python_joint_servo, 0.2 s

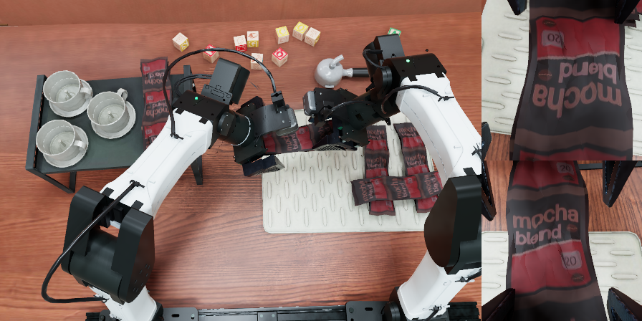R joints 7 109 89 -68 -39 -83, 353 -107 164, -2 63 -77, 100 1 -2, 58. L joints -25 106 81 -44 33 49, 340 -14 150, 4 -63 -78, -99 -13 5, 100. Camera 25 36 895, 35 2 -94, -3 -100 -3
right.servo_j([0.125, 1.899, 1.560, -1.186, -0.688, -1.455])
right.gripper.move(0.058)
left.servo_j([-0.442, 1.853, 1.422, -0.765, 0.574, 0.862])
left.gripper.move(0.100)

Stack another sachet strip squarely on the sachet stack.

right.gripper.move(0.018)
left.servo_j([-0.441, 1.823, 1.417, -0.765, 0.572, 0.861])
